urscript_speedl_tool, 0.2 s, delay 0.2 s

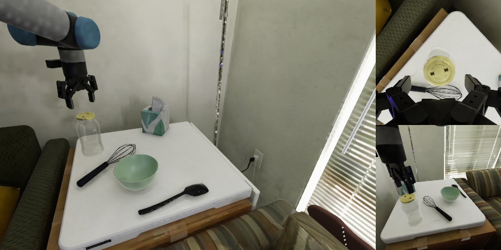R -394 264 672, -1 100 -1, 39 1 92, 85. Camera 492, 2 45 89, 100 -5 0

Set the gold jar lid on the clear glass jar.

speedl(in_tool([0.000, 0.000, 0.000, 0.00, 0.00, 0.00]), a=5)
rq_move(0)
